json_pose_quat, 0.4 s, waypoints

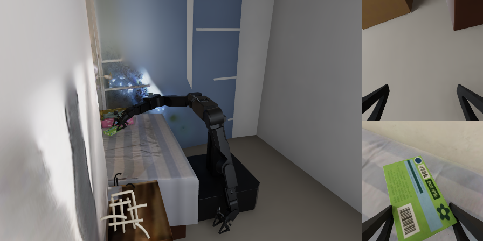R 776 -174 84, 72 31 -62, 42 -91 3, 76. L 156 455 -492, 79 20 -58, 0 -95 -32, 99. Base. Camera 719 1546 796, -25 -90 -37, -96 27 0
{"right": {"position": [0.776, -0.174, 0.084], "rotation": [0.079, -0.878, -0.199, -0.429], "gripper": 0.076}, "left": {"position": [0.156, 0.455, -0.492], "rotation": [0.147, -0.886, 0.072, -0.433], "gripper": 0.099}, "base": [0.000, 0.000, 0.000]}

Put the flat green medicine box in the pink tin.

{"right": {"position": [0.729, -0.318, 0.108], "rotation": [-0.008, -0.909, -0.024, -0.415], "gripper": 0.038}, "base": [0.000, 0.000, -0.001]}
